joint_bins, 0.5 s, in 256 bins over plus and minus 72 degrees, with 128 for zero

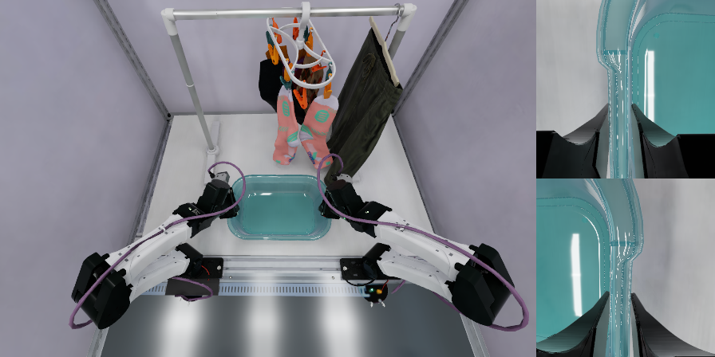R joints 39 57 27 -21 12 41, 205 -156 68, 61 24 -76, 0 -95 -30, 15. L joints -34 55 26 -21 -7 -36, 207 170 65, 60 -25 -76, -2 -95 30, 17. Camera -122 17 865, 49 3 -87, 1 -100 -3

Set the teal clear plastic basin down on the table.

128 128 128 128 129 129 0 128 128 128 128 128 127 2
